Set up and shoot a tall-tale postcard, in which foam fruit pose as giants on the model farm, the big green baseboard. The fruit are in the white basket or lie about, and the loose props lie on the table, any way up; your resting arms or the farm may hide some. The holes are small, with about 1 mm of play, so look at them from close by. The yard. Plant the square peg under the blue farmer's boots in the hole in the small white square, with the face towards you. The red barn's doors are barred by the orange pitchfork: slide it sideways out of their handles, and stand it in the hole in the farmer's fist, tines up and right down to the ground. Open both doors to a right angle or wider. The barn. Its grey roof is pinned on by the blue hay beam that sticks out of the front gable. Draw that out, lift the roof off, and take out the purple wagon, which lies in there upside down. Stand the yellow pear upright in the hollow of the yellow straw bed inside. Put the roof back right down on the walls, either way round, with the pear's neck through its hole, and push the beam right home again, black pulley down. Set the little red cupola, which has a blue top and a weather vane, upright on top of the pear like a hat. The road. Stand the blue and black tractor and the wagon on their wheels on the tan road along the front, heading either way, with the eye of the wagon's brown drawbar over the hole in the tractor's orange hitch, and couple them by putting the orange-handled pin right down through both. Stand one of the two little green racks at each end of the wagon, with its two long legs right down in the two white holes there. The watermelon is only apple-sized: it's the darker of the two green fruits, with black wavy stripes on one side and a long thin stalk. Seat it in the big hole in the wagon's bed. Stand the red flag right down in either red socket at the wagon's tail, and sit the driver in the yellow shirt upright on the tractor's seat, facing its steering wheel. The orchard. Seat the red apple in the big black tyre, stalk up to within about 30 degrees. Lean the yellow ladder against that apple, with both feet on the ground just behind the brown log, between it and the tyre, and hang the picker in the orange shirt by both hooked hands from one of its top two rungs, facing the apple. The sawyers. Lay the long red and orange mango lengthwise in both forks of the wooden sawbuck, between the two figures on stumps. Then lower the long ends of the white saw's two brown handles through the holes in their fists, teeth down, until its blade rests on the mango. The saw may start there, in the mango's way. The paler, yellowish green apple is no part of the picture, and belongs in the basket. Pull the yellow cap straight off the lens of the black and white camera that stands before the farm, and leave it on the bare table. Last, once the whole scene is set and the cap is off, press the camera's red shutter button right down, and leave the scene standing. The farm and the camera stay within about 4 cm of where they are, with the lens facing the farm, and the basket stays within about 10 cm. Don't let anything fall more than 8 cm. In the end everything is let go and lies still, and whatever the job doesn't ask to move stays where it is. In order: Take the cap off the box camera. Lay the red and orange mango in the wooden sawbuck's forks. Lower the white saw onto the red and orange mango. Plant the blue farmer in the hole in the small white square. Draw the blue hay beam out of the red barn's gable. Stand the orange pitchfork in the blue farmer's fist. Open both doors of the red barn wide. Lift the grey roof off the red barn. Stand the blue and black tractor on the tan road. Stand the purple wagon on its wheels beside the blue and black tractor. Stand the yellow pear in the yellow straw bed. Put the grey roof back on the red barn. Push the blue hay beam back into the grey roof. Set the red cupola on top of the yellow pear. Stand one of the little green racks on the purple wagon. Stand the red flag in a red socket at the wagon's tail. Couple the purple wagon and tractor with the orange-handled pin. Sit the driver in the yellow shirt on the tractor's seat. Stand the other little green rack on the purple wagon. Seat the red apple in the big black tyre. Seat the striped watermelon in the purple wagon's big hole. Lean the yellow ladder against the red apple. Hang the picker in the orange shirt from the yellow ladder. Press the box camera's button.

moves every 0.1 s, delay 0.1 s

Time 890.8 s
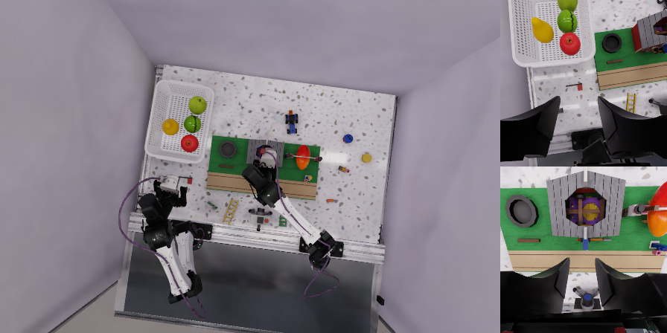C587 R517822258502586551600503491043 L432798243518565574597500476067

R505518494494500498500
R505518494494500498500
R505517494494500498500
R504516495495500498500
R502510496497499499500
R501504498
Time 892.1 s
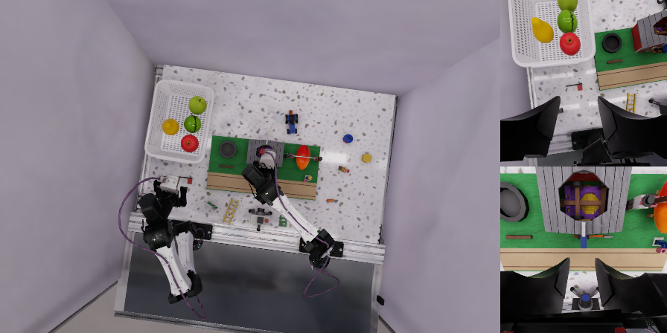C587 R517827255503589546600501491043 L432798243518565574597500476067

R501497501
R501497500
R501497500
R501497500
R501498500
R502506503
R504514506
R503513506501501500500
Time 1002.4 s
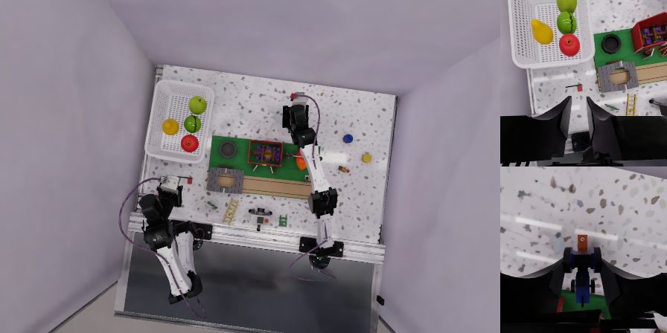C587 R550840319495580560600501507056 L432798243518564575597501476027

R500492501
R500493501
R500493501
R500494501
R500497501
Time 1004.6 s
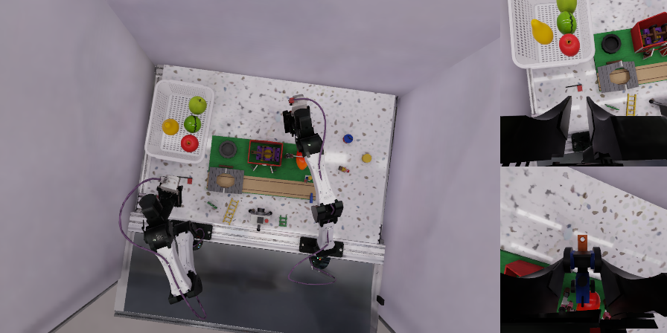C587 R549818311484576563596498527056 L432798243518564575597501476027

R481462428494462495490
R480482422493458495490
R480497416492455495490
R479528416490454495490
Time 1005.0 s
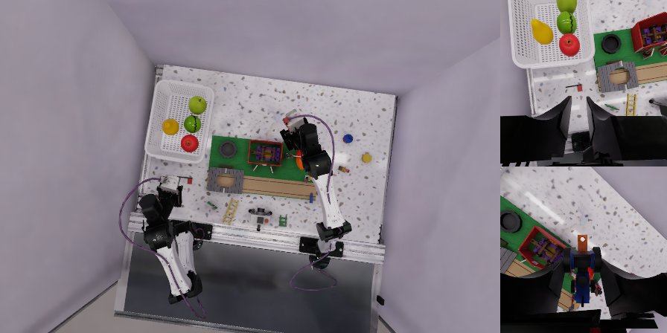C587 R545799293467575557582493557056 L432798243518564575597501476027

R477547422490454496490
R479564429490457498490
R480570436492460501490
R483566439495464504490
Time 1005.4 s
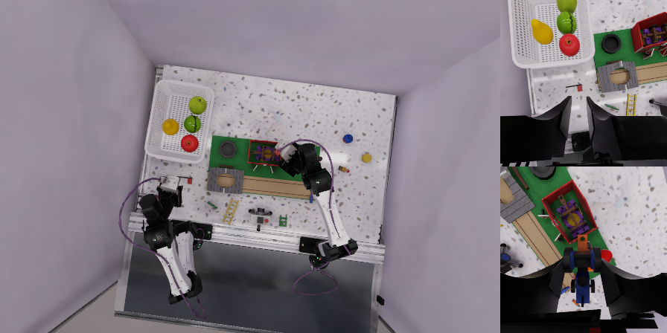C587 R542810268454582534554496584056 L432798243518564575597501476027

R484559440497466506490
R484548444499469508490
R485543448499472509490
R487538458499478509490
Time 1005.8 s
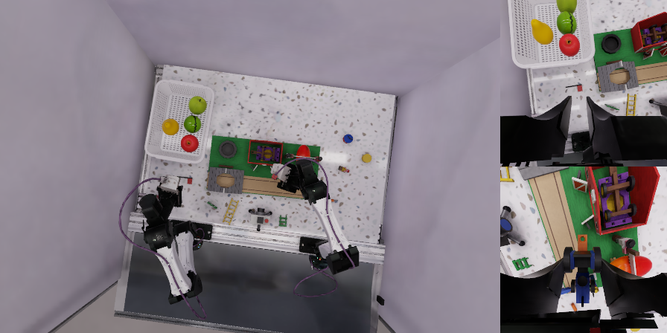C587 R542827250447583516528500596056 L432798243518564575597501476027

R488535465498482508490
R489530477497487507490
R488527485497491506490
R490523489496494505490
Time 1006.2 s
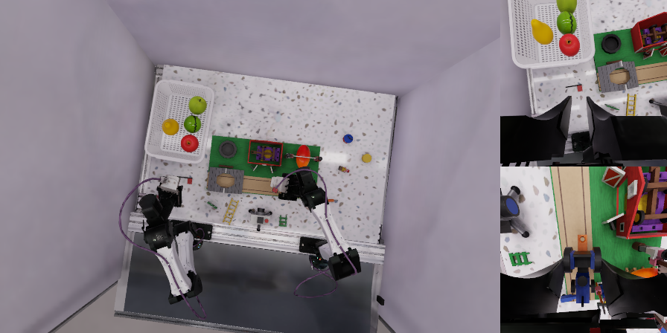C587 R541836243442581510515498599056 L432798243518564575597501476027

R491522489495495505490
R492519488494495504490
R492517487493496504490
R493516486492496503490
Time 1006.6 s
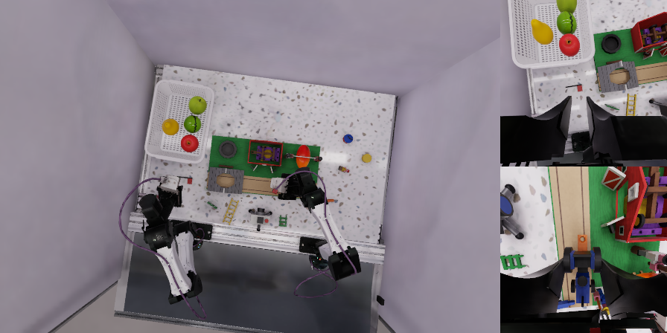C587 R540838244441579512513495599056 L432798243518564575597501476027

R493516484491496503490
R494516483490496502490
R494516483490496502490
R495515484491497502490
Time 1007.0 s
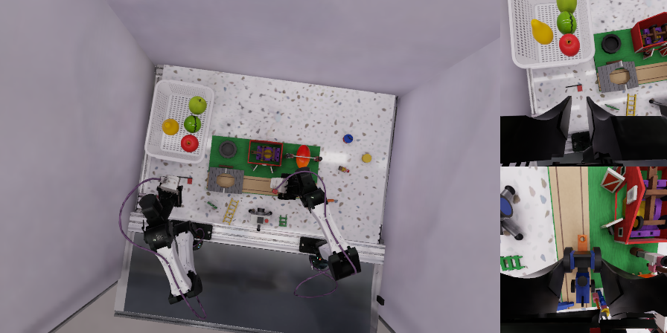C587 R539838244439579512513495599056 L432798243518564575597501476027

R497513487492498501490
R499507491495499501490
R499501497
R500499498
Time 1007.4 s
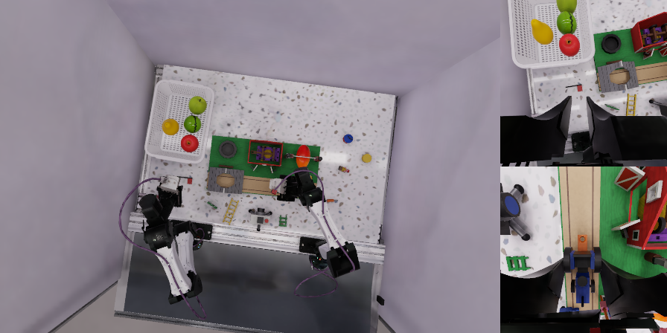C587 R538842240438578505510502599056 L432798243518564575597501476027

hold
hold
hold
hold
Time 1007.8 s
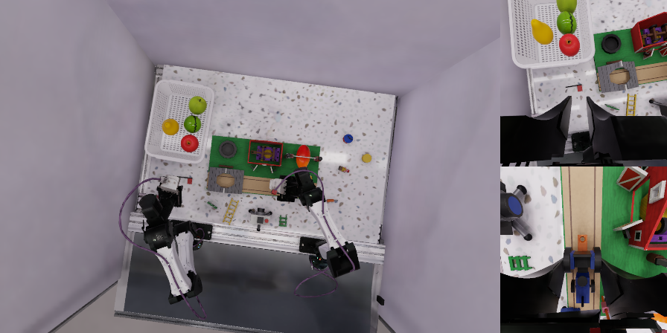C587 R538842240438578504510503599056 L432798243518564575597501476027

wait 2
R500503501
R500507501501500499490
R500510501
R500510501
R500512502
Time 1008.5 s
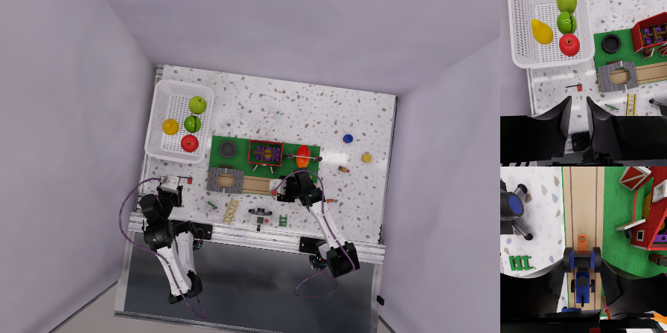C587 R538843239438578503510504599056 L432798243518564575597501476027

R499512503502500499490
R499510504
R499509504
R500508505
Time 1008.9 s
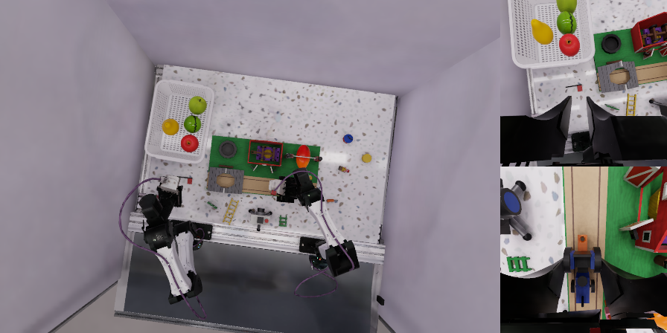C587 R538845238438579503509504599056 L432798243518564575597501476027

R501507505
R501507504
R501506504
R501505503
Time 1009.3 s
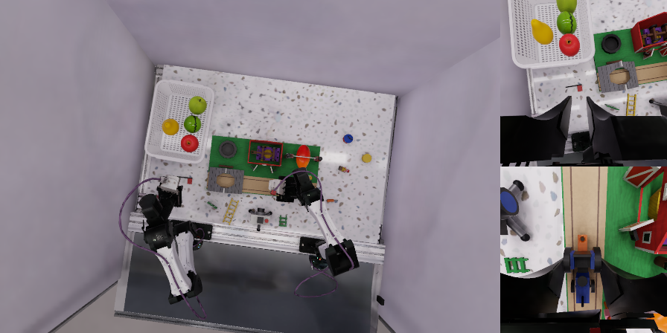C587 R538846239438578503509504600056 L432798243518564575597501476027

R501505503
R502505503
R502504503
R502503503
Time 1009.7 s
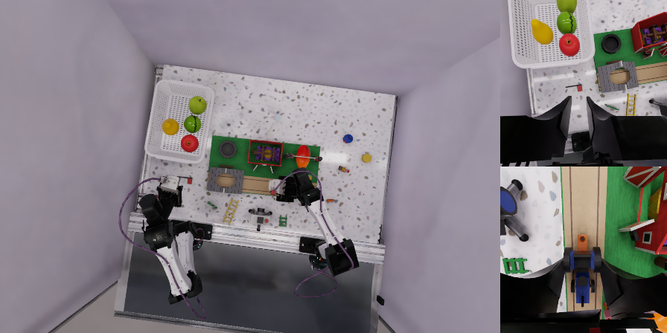C587 R538847239438578503509503600056 L432798243518564575597501476027

R501501502
R501501502
R501501501
hold
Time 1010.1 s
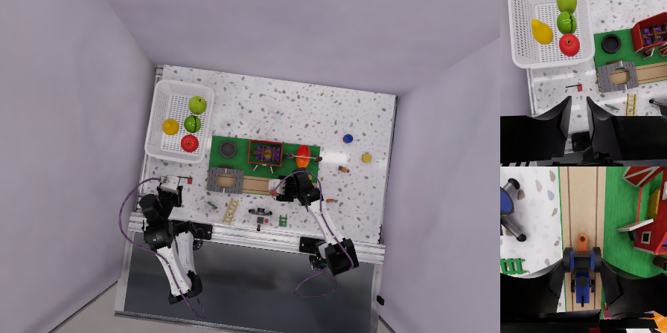C587 R538847240438579504509502600056 L432798243518564575597501476027

hold
hold
R501501499500500499523
R501501499500500499523
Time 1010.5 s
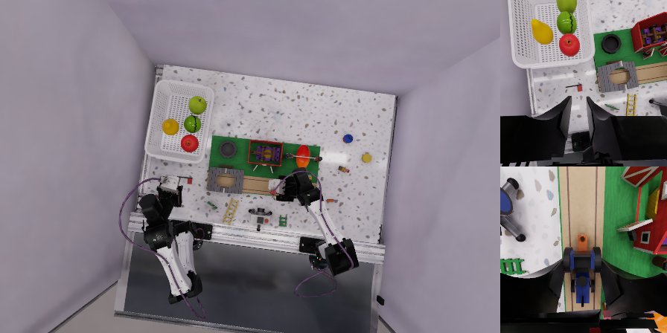C587 R538847240438579505509502600057 L432798243518564575597501476027

R501501499500500499520
hold
hold
hold
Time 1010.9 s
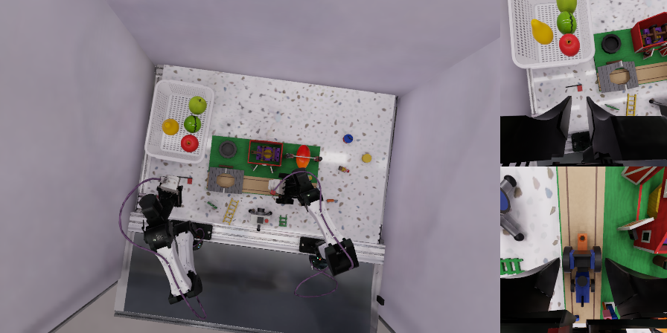C587 R538847240439579505510501600078 L432798243518564575597501476027

hold
R502490502500500501500
R504481504501500502500
R508474502
R511467502
R512464502502499502500
R511467500
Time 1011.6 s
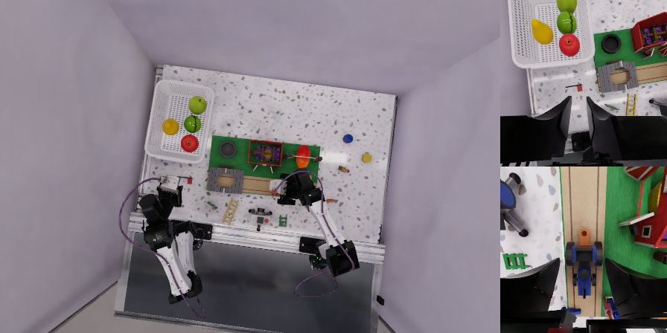C587 R541844239440580504510502599078 L432798243518564575597501476027

R507473498
R505478497
R503481498500499503500
R500481502501499504500
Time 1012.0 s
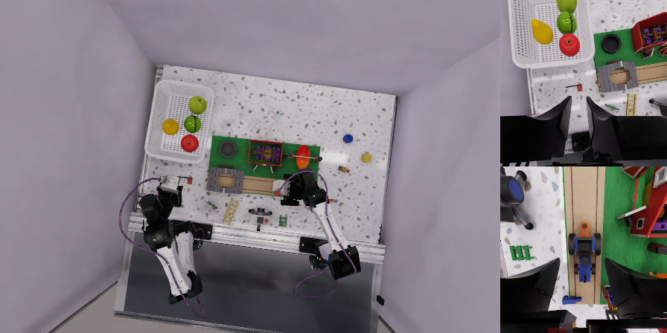C587 R543840238441581503509503600078 L432798243518564575597501476027

R499482503502499504500
R498483504503499504500
R498484504503499504500
R498484504503499504500
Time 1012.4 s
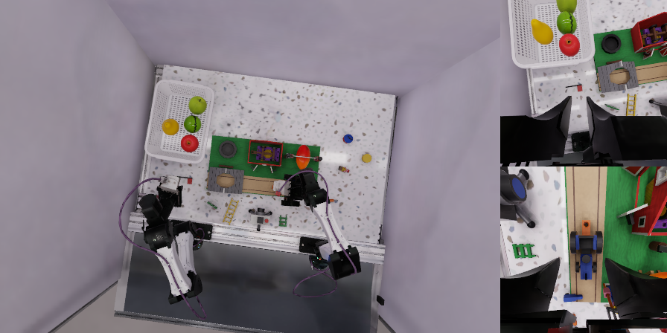C587 R544840238442581502509504599078 L432798243518564575597501476027

R497485504503500504500
R498490503502500503500
R498496500
hold
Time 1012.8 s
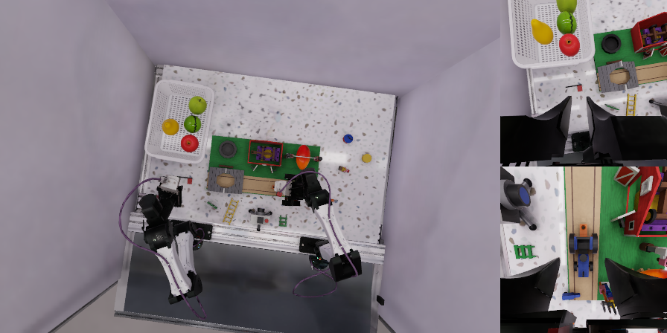C587 R543836239439579505509501600078 L432798243518564575597501476027

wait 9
R510491504500506500500 L506496510497507502500
R519481508500511500500 L512493519495514504500
R536463510501521500500 L525489537491525508505
R547447510502529501500 L534487550490534512505
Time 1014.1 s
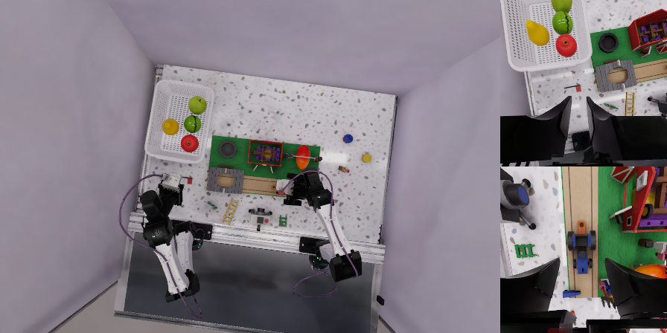C587 R546834240439579507514502599078 L434798246523567571595500469028

R559442502502537501500 L545493556491538514506
R567445494501542501500 L549500554492539515500
R571458484499547501500 L554510546493538516500
R572468479497549502500 L556511539495538515500
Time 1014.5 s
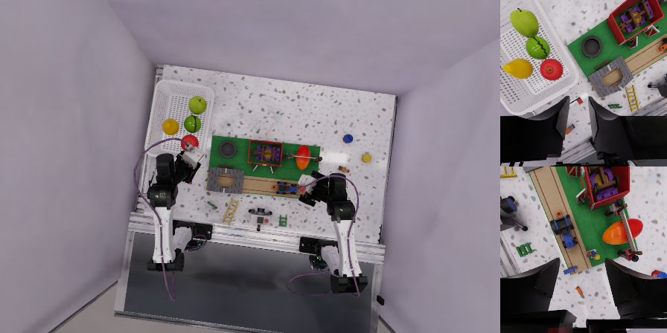C587 R564815243443575535548496588078 L449798266540578548576501435034

R567474474498550504500 L559516533497537514500
R564479470498550505500 L560523528497536514500
R555484468499547505500 L562530520496534514500
R547489466500545506500 L563532515497533513500
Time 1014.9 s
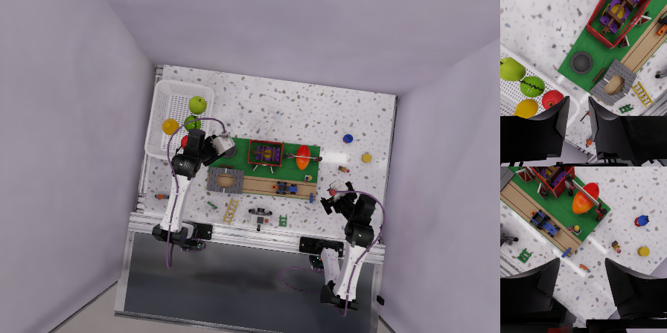C587 R585803237465570562584495554078 L469805278544586527547504412034

R536496470499537506500 L563535508497532512500
R528502474498532506500 L562537503497532512500
R520506480497524505500 L556536498498529511500
R516509485497520504500 L551535494498527510500
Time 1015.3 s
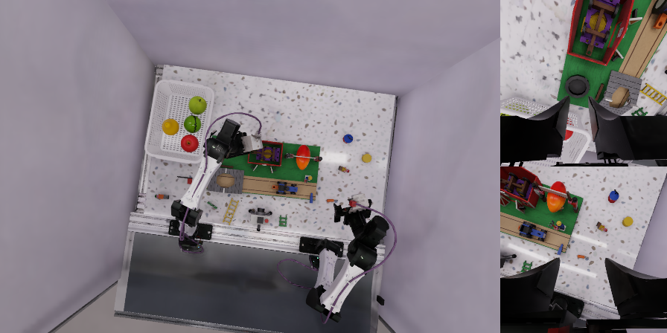C587 R596797228486565574598497521078 L491818283541591509516503401034

R513510489497515503500 L537530491498521508500
R511509491497512502500 L527524492499517506500
R509510494497509502500 L515519494500511504500
R507510496496506501500 L508516497501506503500
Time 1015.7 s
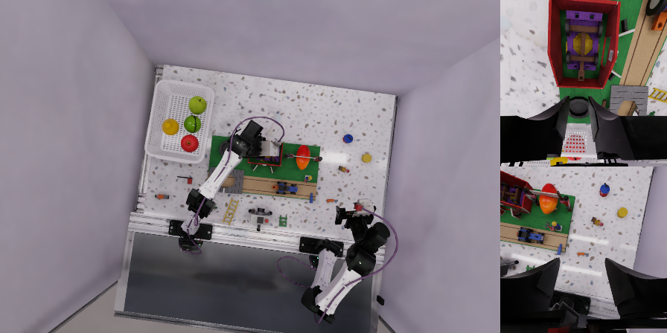C587 R598797225493565576600500509078 L504829281536593498496500400034

R506510498496505501500 L505512499502504502500
R506510498496504500500 L504513499501503502500
R506510499497504500500 L502511497500503502500
R506509499497504500500 L502507497500503502500
